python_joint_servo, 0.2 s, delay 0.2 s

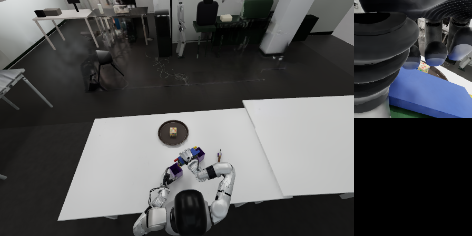R joints -88 -45 95 -39 -11 74 25, 323 -21 166, 25 -8 -97, -85 -50 -18, 54, tips -11 -70 134, -11 -137 131, 4 -79 86, 19 -84 84, 33 -87 74. L joints 12 34 -38 -34 -8 34 35, 263 68 60, 45 -80 -39, 87 49 0, 69, tips -18 59 138, -20 143 131, -1 79 85, 14 83 83, 28 83 77. Camera -73 42 1062, 64 -2 -77, -6 -100 -2
right.servo_j([-1.544, -0.791, 1.653, -0.675, -0.194, 1.284, 0.431])
right.gripper.move(0.054)
right.move_thumb(-0.011, -0.070, 0.134)
right.move_index(-0.011, -0.137, 0.131)
right.move_middle(0.004, -0.079, 0.086)
right.move_ring(0.019, -0.084, 0.084)
right.move_little(0.033, -0.087, 0.074)
left.servo_j([0.217, 0.596, -0.664, -0.586, -0.134, 0.591, 0.611])
left.gripper.move(0.069)
left.move_thumb(-0.018, 0.059, 0.138)
left.move_index(-0.020, 0.143, 0.131)
left.move_middle(-0.001, 0.079, 0.085)
left.move_ring(0.014, 0.083, 0.083)
left.move_little(0.028, 0.083, 0.077)

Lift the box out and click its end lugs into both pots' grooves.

right.servo_j([-1.544, -0.742, 1.690, -0.657, -0.204, 1.311, 0.432])
right.gripper.move(0.010)
right.move_thumb(-0.011, -0.069, 0.134)
right.move_index(-0.011, -0.136, 0.131)
left.servo_j([0.219, 0.588, -0.664, -0.589, -0.136, 0.614, 0.622])
left.gripper.move(0.027)
left.move_thumb(-0.018, 0.058, 0.138)
left.move_index(-0.020, 0.142, 0.132)
